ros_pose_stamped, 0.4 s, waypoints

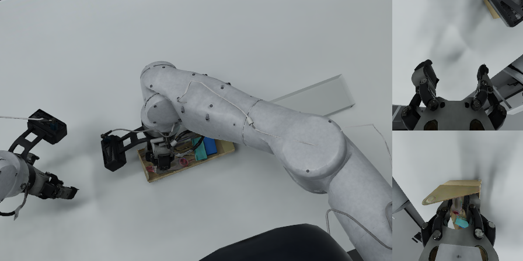R 393 39 21, -37 23 -90, 91 -10 -40, 27. L 421 248 127, -3 -25 -97, -76 -63 18, 95. Camera 196 28 1259, 19 -7 -98, -35 -94 0
right_pose: {position: {x: 0.3925, y: 0.0388, z: 0.0207}, orientation: {x: -0.739, y: -0.636, z: 0.065, w: 0.214}}
right_gripper: {position: 0.0266}
left_pose: {position: {x: 0.4215, y: 0.2479, z: 0.1268}, orientation: {x: 0.902, y: -0.414, z: 0.040, w: 0.119}}
left_gripper: {position: 0.0947}

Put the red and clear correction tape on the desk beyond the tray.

right_pose: {position: {x: 0.3966, y: 0.0391, z: 0.0213}, orientation: {x: -0.744, y: -0.636, z: 0.048, w: 0.198}}
right_gripper: {position: 0.0282}
left_pose: {position: {x: 0.4215, y: 0.2479, z: 0.1267}, orientation: {x: 0.902, y: -0.413, z: 0.040, w: 0.119}}
left_gripper: {position: 0.0958}
